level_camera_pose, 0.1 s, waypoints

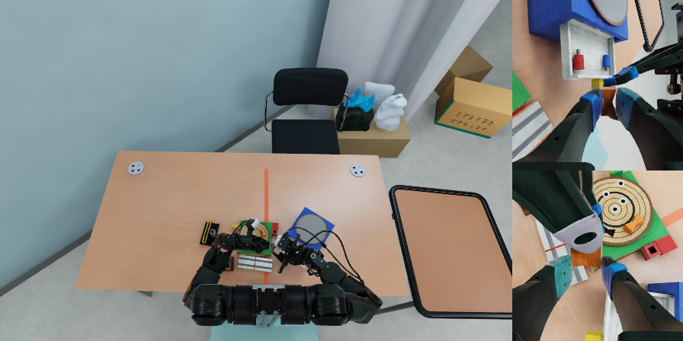R 74 1168 318, -65 67 37, 50 0 87, 22. L 52 1160 333, 87 48 6, 46 -79 -40, 10. Camera 1320, 0 86 51, 100 0 0
R518792329435567537550500587022 L513790333587548506546421460010

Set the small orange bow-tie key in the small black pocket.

R519792329436567537550499587030 L513790333587548506546421461000
